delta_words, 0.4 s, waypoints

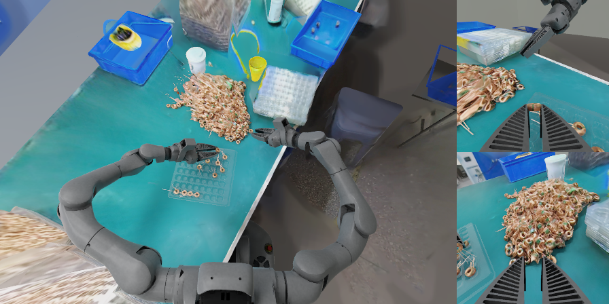R 149 1060 602, -65 60 47, 69 19 70, 27. L -48 1080 510, 83 48 28, 32 0 -95, 19. Camera 1143, 1 91 42, 100 -1 0

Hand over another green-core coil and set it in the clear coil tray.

R right 2 down 35 away 38 tipaway 9 ccw 7 tipright 6 open 1 L left 19 down 29 near 2 tipleft 1 close 12
